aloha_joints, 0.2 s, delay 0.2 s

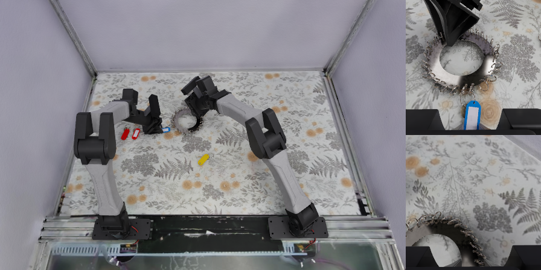R joints 33 145 119 -21 -14 -13, 499 50 18, 42 55 -72, 78 -62 -2, 29. L joints -1 120 77 -33 46 69, 413 205 17, 16 -72 -67, -97 -23 1, 19. Camera -171 6 974, 50 1 -87, -1 -100 -2
[-0.022, 2.090, 1.351, -0.567, 0.803, 1.202, 0.26, 0.574, 2.538, 2.070, -0.369, -0.237, -0.225, 0.39]

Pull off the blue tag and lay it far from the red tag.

[0.078, 2.012, 1.315, -0.718, 0.810, 1.349, 0.00, 0.508, 2.509, 2.067, -0.411, -0.328, -0.268, 0.00]
